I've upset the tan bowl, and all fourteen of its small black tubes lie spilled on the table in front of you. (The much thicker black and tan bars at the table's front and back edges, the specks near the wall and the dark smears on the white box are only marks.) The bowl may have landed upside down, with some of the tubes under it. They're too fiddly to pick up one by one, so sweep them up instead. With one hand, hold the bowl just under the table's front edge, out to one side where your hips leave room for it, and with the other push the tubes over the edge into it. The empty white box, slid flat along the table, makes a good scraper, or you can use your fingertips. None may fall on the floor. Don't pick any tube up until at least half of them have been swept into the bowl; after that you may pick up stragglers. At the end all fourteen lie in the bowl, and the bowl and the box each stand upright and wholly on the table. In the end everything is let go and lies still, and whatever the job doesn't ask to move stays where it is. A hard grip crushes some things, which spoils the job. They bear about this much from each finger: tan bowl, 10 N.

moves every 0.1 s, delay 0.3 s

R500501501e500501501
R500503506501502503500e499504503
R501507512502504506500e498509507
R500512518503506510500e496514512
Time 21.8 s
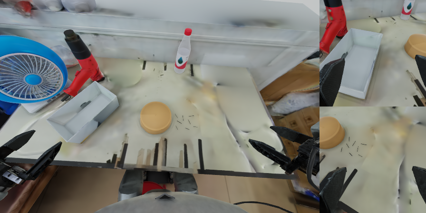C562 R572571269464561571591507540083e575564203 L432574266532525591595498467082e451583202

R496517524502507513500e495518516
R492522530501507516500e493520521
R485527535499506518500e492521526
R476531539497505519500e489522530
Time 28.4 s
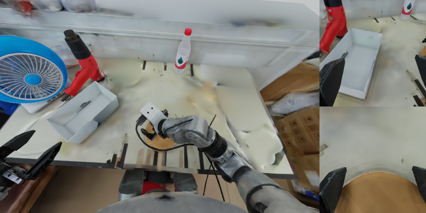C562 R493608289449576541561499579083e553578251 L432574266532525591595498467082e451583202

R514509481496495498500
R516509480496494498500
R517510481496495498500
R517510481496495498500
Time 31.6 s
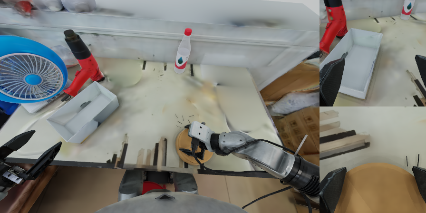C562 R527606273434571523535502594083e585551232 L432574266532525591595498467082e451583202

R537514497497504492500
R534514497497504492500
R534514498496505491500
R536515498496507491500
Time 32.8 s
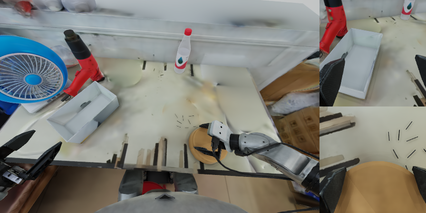C562 R542606274436571530544501590083e587545228 L432574266532525591595498467082e451583202

R536515495494515492500
R538515493494518491500
R539515492494520491500
R537515489493520492500
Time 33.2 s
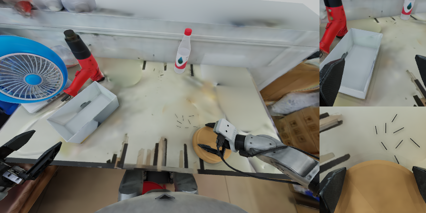C562 R547606276439570537554501584083e587543226 L432574266532525591595498467082e451583202

R537515486493521493500
R536516484492520493500
R533516481492518493500
R532516477492517493500
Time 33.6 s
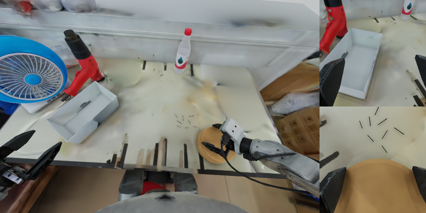C562 R553605277448570549569501572083e587540224 L432574266532525591595498467082e451583202

R531516475492517493500
R526516477492513494500
R523515475491510494500
R523516471491509494500e499490500
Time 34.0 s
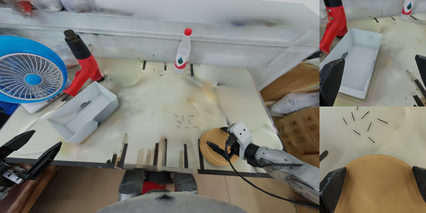C562 R559605275458570558582501558083e587537222 L432574266532525591595498467082e451583202

R521516472491508494500
R517516476491505495500
R516516478491503495500
R515497481490502495500
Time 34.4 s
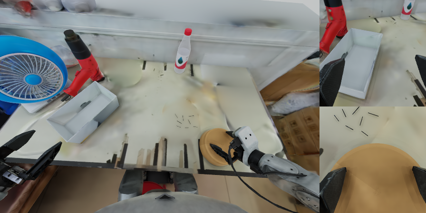C562 R562605272464570562587501550083e587534222 L432574266532525591595498467082e451583202

R515478483490502494500
R512478486495504497500
R507480498507508503500
R514491487506510502500
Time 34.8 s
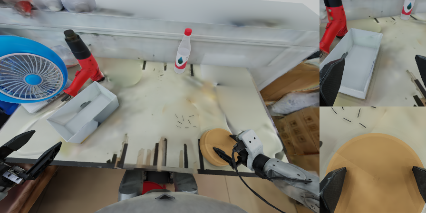C562 R566605265469580551586501551083e585529227 L432574266532525591595498467082e451583202

R514497480502505499500
R513499478501503499500
R513499477501503499500
R511501480
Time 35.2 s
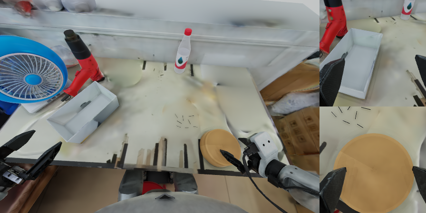C562 R567598265471573562591501542083e582523236 L432574266532525591595498467082e451583202

R510500480499502498500
R511500478499503499500
R512499475500504499500
R512499475500503499500
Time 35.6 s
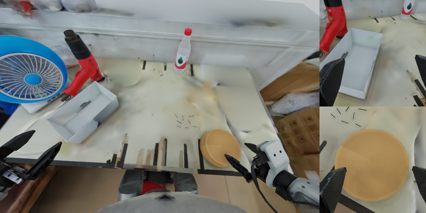C562 R570596262473570566593500538083e583524233 L432574266532525591595498467082e451583202

R511499475500503499500
R511499475499503499500
R509501478
R509501478498501499500
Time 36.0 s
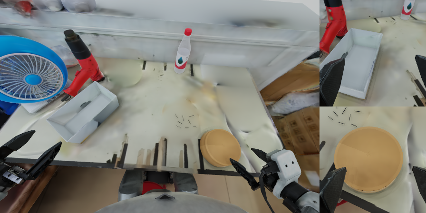C562 R572595257476566572595500532083e585526228 L432574266532525591595498467082e451583202

R510500476499502499500
R510499473499503499500
R509499473499502499500
R509499474498502500500
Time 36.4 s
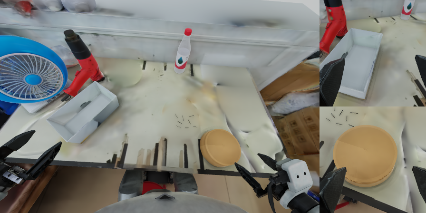C562 R575594253480562575596499527083e585527224 L432574266532525591595498467082e451583202

R509500475498502500500
R508500476497502499500
R509500477497503498500
R507500478497502499500
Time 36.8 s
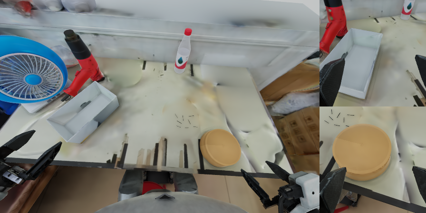C562 R577592249481558579597501523083e585528218 L432574266532525591595498467082e451583202

R506501479497501500500
R506501479496501499500
R508501481496502498500
R506501481496501499500
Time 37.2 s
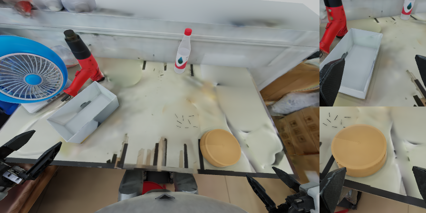C562 R579591245484556581598501519083e585529214 L432574266532525591595498467082e451583202

R506502481495501499500
R506502482495501499500e496495488
R505502483496501499500e495494486
R506502485496501498500
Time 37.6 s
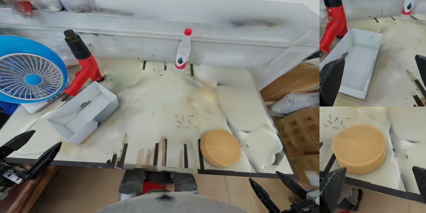C562 R580590243486554583599501517083e584530211 L432574266532525591595498467082e451583202

R504502487496500498500
R505502483495501499500
R505502482495501499500
R506501483496502499500e494494486
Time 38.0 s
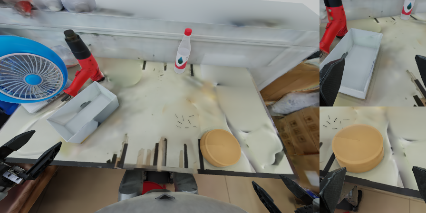C562 R581590242487553584599501515083e583530208 L432574266532525591595498467082e451583202

R505502483496501498500e493494484
R506502484495502498500
R504502487496500499500
R504503485494500499500
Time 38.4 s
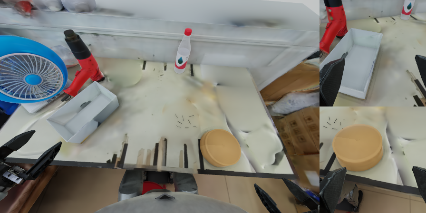C562 R582589239489552585599501512083e583529205 L432574266532525591595498467082e451583202

R503504486494500499500
R503504487494500498500e497495495
R503504487494500498500e497495495
R502504487494500499500
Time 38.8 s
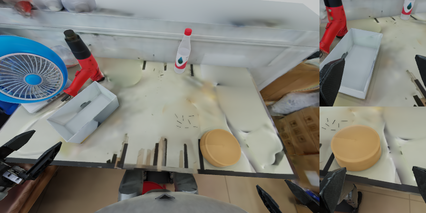C562 R582589239488551585599502512083e581529203 L432574266532525591595498467082e451583202

R500503491496499499500
R501502493497500499500
R501501495
R499500497
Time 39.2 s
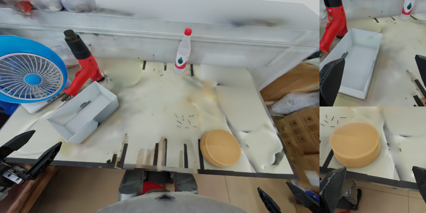C562 R583589237489554584599501512083e581528202 L432574266532525591595498467082e451583202

hold
hold
hold
hold
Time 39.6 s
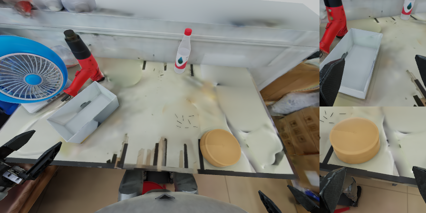C562 R583590236489556582599501512083e581528202 L432574266532525591595498467082e451583202

R500501501e500501500
R501502503e500501500
R501505507500501501500e501502500
R501507512e501504501
R501509516501501502500e502505502
R501510519501502502500e502506502
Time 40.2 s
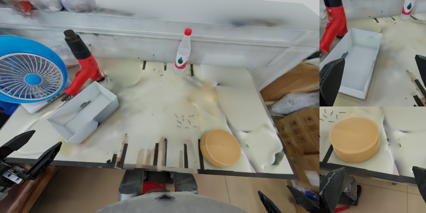C562 R583590236490556582599501512083e581528202 L432574266532525591595498467082e451583202

R501511522500502503500e502506502
R500512526500502503500e502506503
R499512530500502504500e503507503
R497511533500501504500e503508504
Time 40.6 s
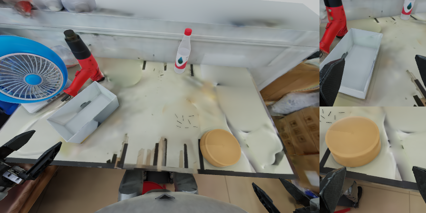C562 R583594242489556582599503511083e581530202 L432574266532525591595498467082e451583202

R495509534500501505500e503508504
R492507537500500505500e503508505
R489504538500499505500e503508505
R486501539499497505500e503508506
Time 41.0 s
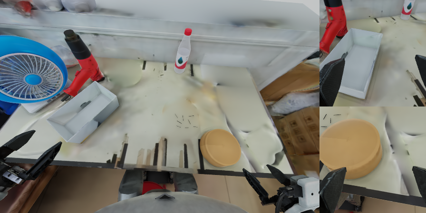C562 R582599251486557581599508511083e582533204 L432574266532525591595498467082e451583202

R483497540499496505500e503508506
R480494540499495505500e503508507
R477491538500493504500e503508507
R476488536500492503500e503508508
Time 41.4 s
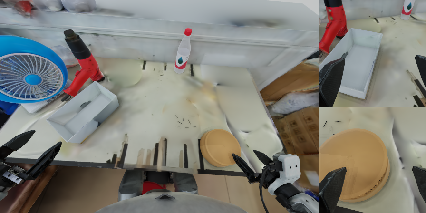C562 R578601263481559579598514513083e583536205 L432574266532525591595498467082e451583202

R475484533499491502500e503507508
R474482529499491501500e503506508
R474479526500490499500e502506508
R475478523500489498500e502507508
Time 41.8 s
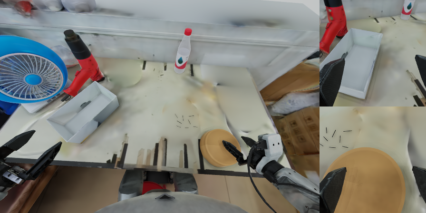C562 R570600274473561575596518521083e584538208 L432574266532525591595498467082e451583202

R477477520500489497500e502506508
R479477516500489496500e502506508
R481478512501490495500e502505508
R483478510501490494500e502504507
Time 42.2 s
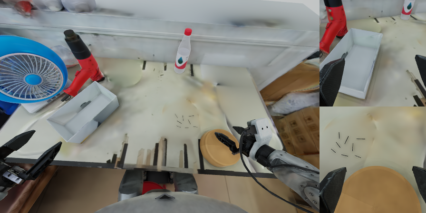C562 R562595280466564568594517531083e585541210 L432574266532525591595498467082e451583202

R485479509502491494500e502504507
R488479507502492493500e502503507
R490481505502493493500e501503506
R492482505503493493500e501502506
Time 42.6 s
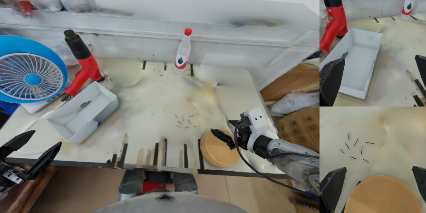C562 R557591282463569563591512541083e586542212 L432574266532525591595498467082e451583202

R494484505503494494500e501502505
R495485505503495495500e501502504
R496486505503496496500e501501504
R496488505504497498500e500501502
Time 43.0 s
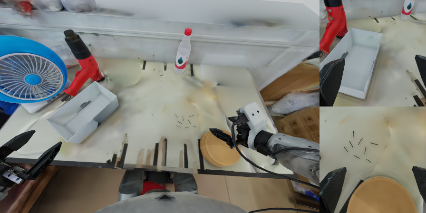C562 R555588282464573559588506546083e586543214 L432574266532525591595498467082e451583202

R497489506504498499500e500500502
R497489506505498500500
R497490506504498500500
R497489507505498499500
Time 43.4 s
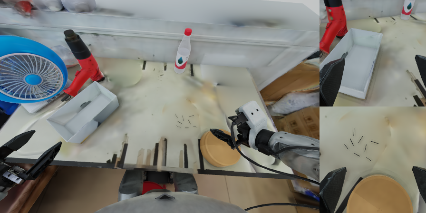C562 R555587281465574558588503548083e586544215 L432574266532525591595498467082e451583202

R497492505503499499500
R498495503
R499498501
hold
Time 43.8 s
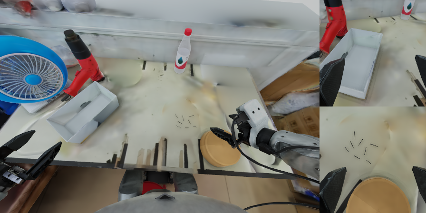C562 R555585283465572560587501549083e586544215 L432574266532525591595498467082e451583202

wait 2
R500506501498500499500
R499512501496500498500
R500518500493500497500
R500520499492501497500
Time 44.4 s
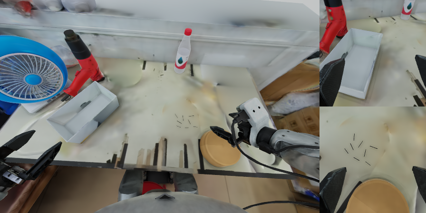C562 R554584283465572560587501550083e586543216 L432574266532525591595498467082e451583202

R500520499492501497500
R501521498492501497500
R502516498494501498500
R502516497494501498500
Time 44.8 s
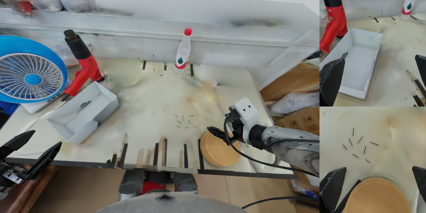C562 R553590284468578554586500551083e587543220 L432574266532525591595498467082e451583202

R501517498494501497500
R500519499493501496500
R501522497492501496500
R502523496491501496500
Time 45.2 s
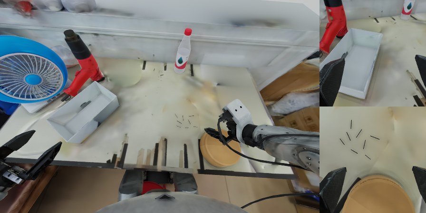C562 R553594284470581550586500551083e587543225 L432574266532525591595498467082e451583202

R502523495491501496500
R503519496493501496500
R503519496494501497500
R503519497496501498500
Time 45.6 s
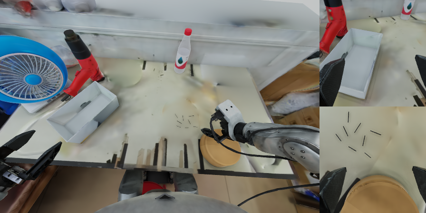C562 R552600285474586544586501551083e586546230 L432574266532525591595498467082e451583202

R504519499497500497500
R504519500498500497500
R503518500498500497500
R502513500
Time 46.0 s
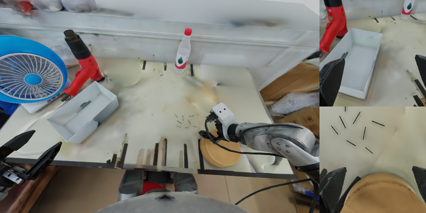C562 R552606284475589539587502550083e585550232 L432574266532525591595498467082e451583202

R505507495
R509503490
R510500488
R507497491
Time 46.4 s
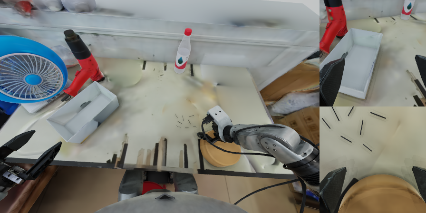C562 R553611283477590537587502549083e585552232 L432574266532525591595498467082e451583202

R506496491503499500500
R507497491503499500500
R507497491
R506497494
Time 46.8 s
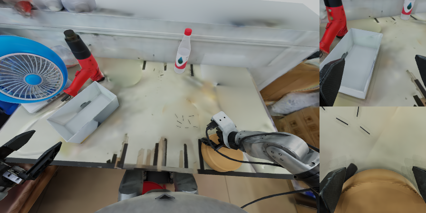C562 R557612277478591536588502548083e586549228 L432574266532525591595498467082e451583202

R505497494
R505498494
R505498493
R505498494
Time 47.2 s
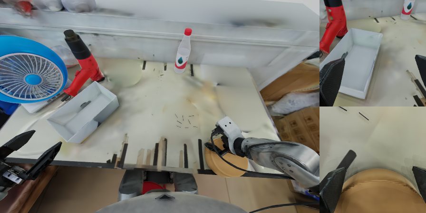C562 R559612274478590537588502548083e587546223 L432574266532525591595498467082e451583202

R504499494
R503499495
R503499495
R503499495
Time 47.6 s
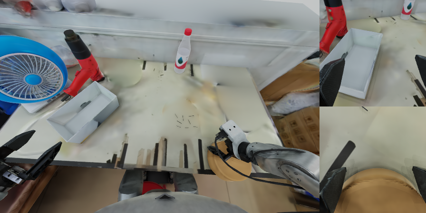C562 R561611271478590537588501548083e587543221 L432574266532525591595498467082e451583202

R503500495
R503500495
R503500495
R503500495
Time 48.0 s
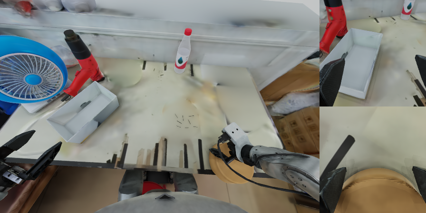C562 R563611269478590538588501548083e587541219 L432574266532525591595498467082e451583202

R502500495
R502500495
R502500495
R503501495
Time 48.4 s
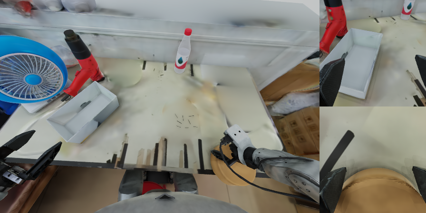C562 R564611267478590538588501548083e587540217 L432574266532525591595498467082e451583202

R503501495
R502501495
R502501495
R502501495
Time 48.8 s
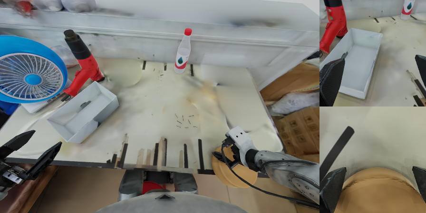C562 R565611266478590538587501549083e586539216 L432574266532525591595498467082e451583202

R501501496
R500501497
R500502498
R500502498
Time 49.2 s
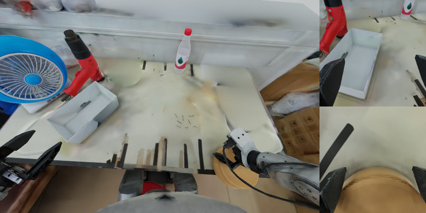C562 R565611265478590539587500549083e586539215 L432574266532525591595498467082e451583202

R500502497
R500501497
R500501498
hold
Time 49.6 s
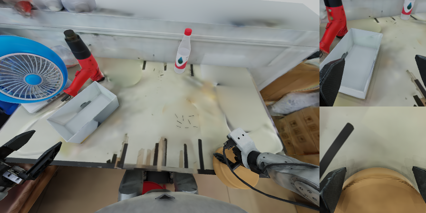C562 R565611265478590539587500549083e586539215 L432574266532525591595498467082e451583202

hold
R500501498
R499481501
R498461503
R498462504504501502500
